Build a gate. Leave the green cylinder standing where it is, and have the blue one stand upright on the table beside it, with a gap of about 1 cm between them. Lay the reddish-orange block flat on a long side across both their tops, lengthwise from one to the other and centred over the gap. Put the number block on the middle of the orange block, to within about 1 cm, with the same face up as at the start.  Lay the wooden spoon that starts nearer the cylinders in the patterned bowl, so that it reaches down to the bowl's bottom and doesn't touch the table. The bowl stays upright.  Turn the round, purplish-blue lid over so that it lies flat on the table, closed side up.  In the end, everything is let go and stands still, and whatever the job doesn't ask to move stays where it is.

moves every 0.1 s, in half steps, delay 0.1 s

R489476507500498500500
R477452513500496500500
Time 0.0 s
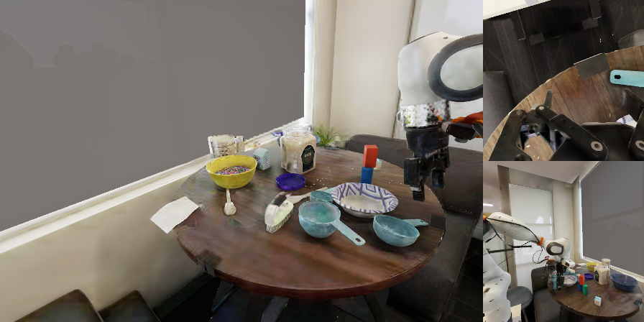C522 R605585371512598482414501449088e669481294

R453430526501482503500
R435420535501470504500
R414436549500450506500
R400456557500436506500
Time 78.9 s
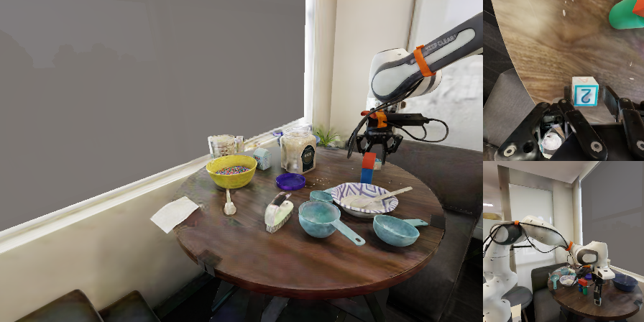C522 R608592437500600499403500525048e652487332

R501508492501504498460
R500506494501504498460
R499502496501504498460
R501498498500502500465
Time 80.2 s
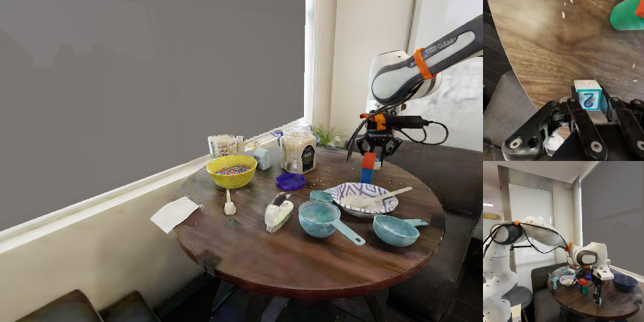C522 R608593436500600499404501527030e652487331

R496428492
R492404487
R483384482
R476376477
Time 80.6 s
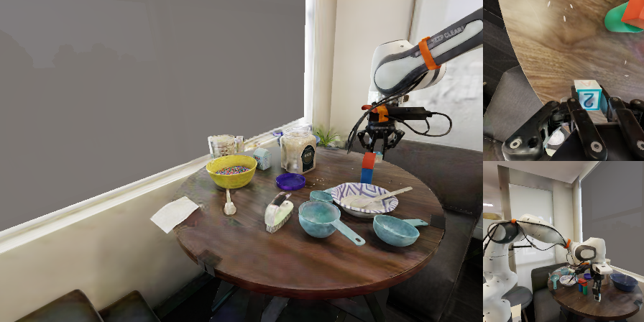C522 R608584435501600501404501527030e652485328

R475388475
R474404476
R480440485
R485468493495502502490
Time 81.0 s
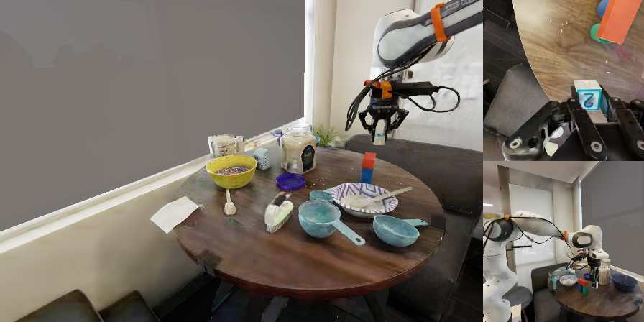C522 R606568432501600502404501527030e653484322

R490488499493502502490
R492498499493502502490
R491498501493502502490
R490498503495502502490
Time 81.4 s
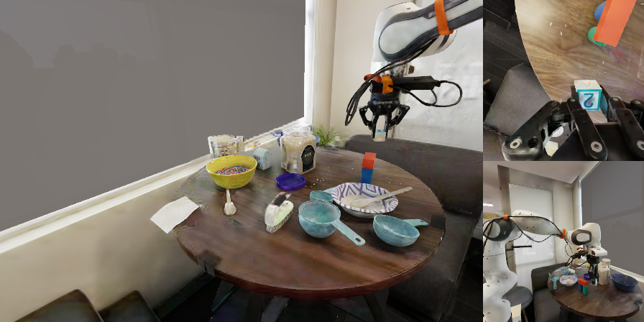C522 R606566431502600502404501527030e653483320

R490498505
R492498506
R494500506
R496502505
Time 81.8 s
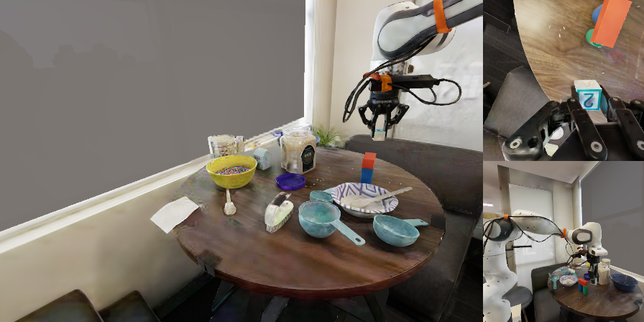C522 R605565431501600500404501528030e653483321

R497502503
hold
hold
hold
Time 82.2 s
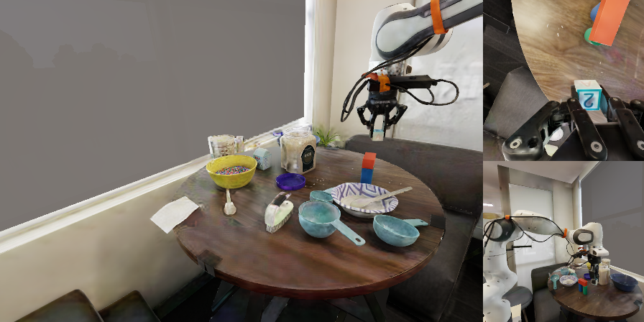C522 R604565432500600500404500528030e652484322

hold
hold
hold
R503500497
R503500497
R503500497
R503500497
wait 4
R497500490500486500490
R493500485500474500490
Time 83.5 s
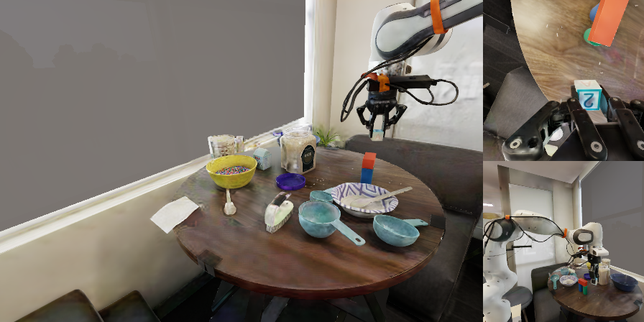C522 R604565431500600500404500527030e652484322

R487500477500456500490
R481500468500444500490
R479500461500434500490
R476500458499428502490
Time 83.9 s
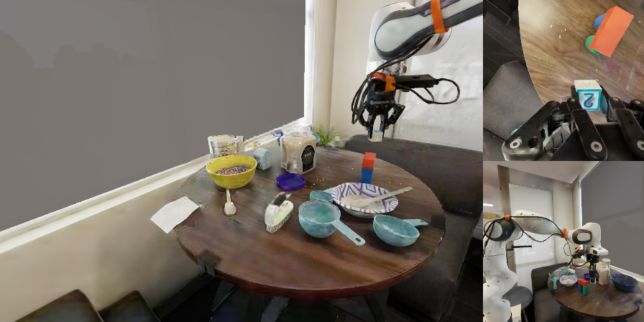C522 R602565429501600500400501508030e652483321

R474502457499426502490
R474502457499424502490
R474502457500424500490
R474502459502422501490
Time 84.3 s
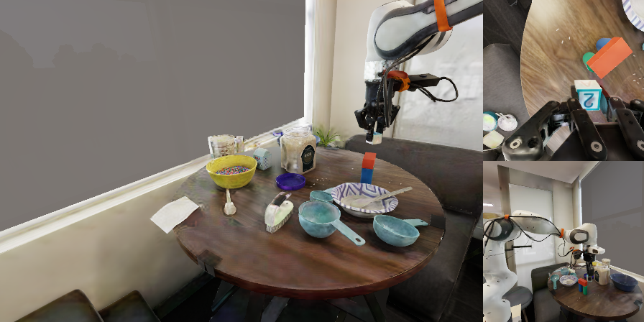C522 R597565423501600499404500472030e652483318

R472502459501424503490
R474502459501424503490
R474502464501426503490
R476502466501430503490
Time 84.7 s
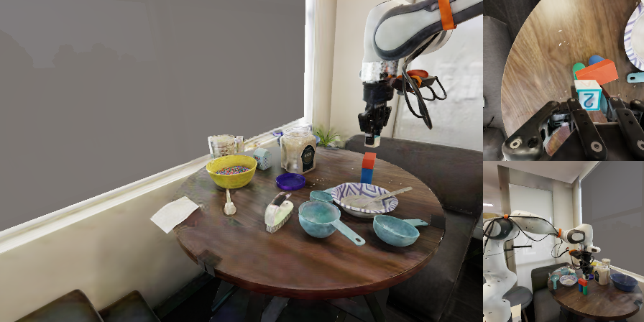C522 R593565417501600498421500439030e652482315

R479508474503442503490
R484512480503454503490
R489516488503468503490
R491520497503480503490
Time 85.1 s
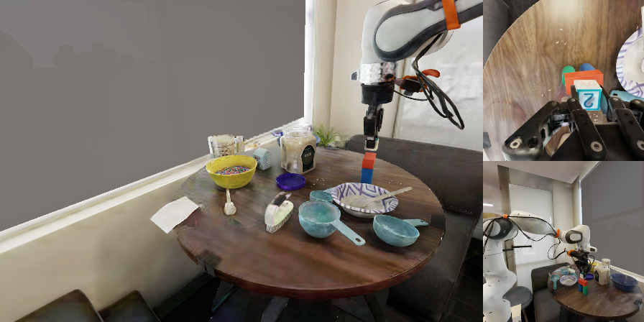C522 R591566413502600498440499420030e652482313

R493520502503488503490
R492518504505490504490
R492514506505492504490
R492508506505494504490
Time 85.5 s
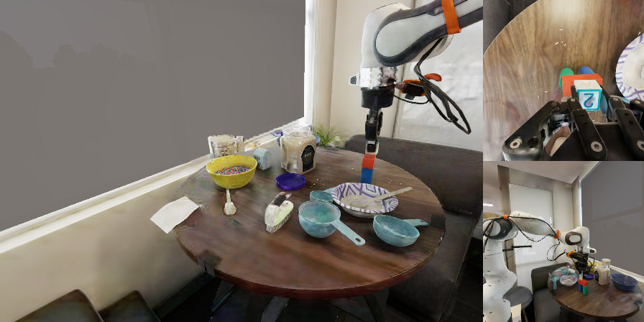C522 R591568412502600497443499418030e652482313

R492504506505494504490
R491502508505494504490
R491502508505494504490
R494502506505494504490
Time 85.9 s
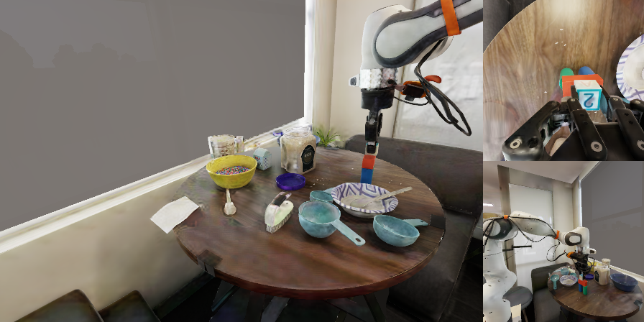C522 R590569412502600498443499418030e652482313

R494502504503496503490
hold
hold
hold
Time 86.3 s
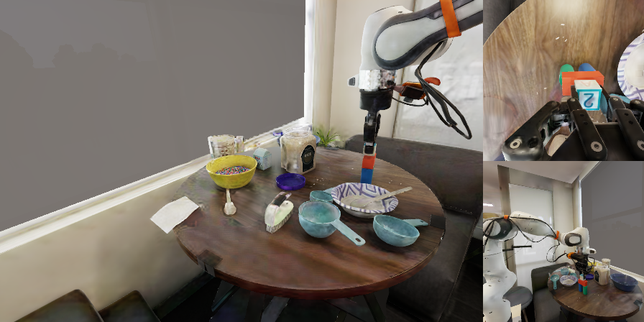C522 R589569412501600499445500416030e652482312

hold
hold
hold
hold
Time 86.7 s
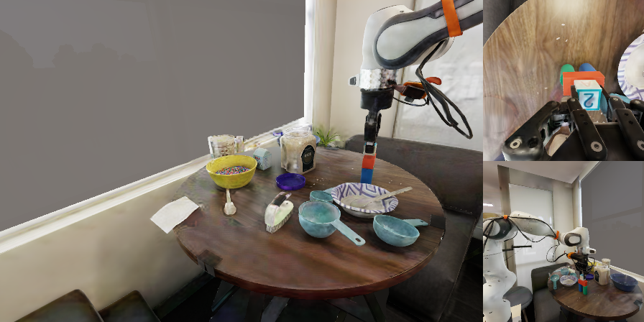C522 R590569412500600500445500416030e652482312

hold
R500504500
R500508500
R500510500
R500510500
R499508502
R499504502
